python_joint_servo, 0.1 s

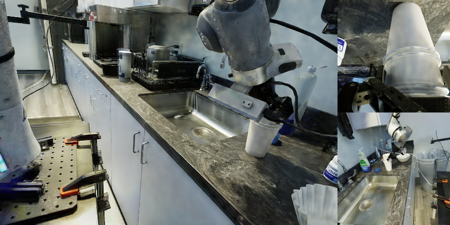R joints 17 23 -33 -121 101 156 -112, 647 -175 133, 67 10 -73, -15 99 0, 83. Camera 175 -487 319, 42 81 -40, 90 -42 11
arm.servo_j([0.295, 0.402, -0.578, -2.117, 1.757, 2.723, -1.946])
arm.gripper.move(0.083)

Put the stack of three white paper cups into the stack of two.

arm.servo_j([0.275, 0.423, -0.575, -2.112, 1.815, 2.677, -2.023])
arm.gripper.move(0.082)
